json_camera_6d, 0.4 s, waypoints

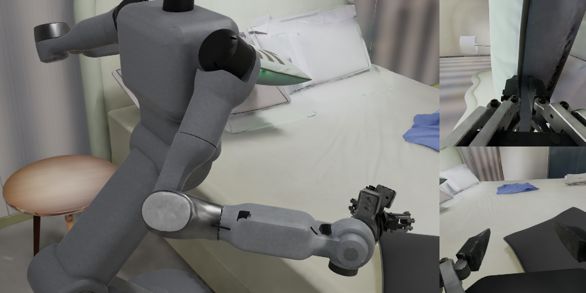R 401 143 1298, 52 -14 84, 84 27 -47, 88. L -78 -387 2125, 81 1 58, -24 92 31, 12. Camera 999, 0 -89 -46
{"right": {"position": [0.401, 0.143, 1.298], "rotation": [0.158, -0.954, -0.255, 0.842, 0.265, -0.470], "gripper": 0.088}, "left": {"position": [-0.078, -0.387, 2.125], "rotation": [0.531, 0.392, -0.752, -0.236, 0.920, 0.313], "gripper": 0.012}}

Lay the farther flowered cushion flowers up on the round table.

{"right": {"position": [0.401, 0.143, 1.298], "rotation": [0.158, -0.954, -0.255, 0.842, 0.265, -0.470], "gripper": 0.088}, "left": {"position": [-0.077, -0.273, 2.012], "rotation": [0.784, 0.286, -0.552, -0.160, 0.951, 0.265], "gripper": 0.000}}
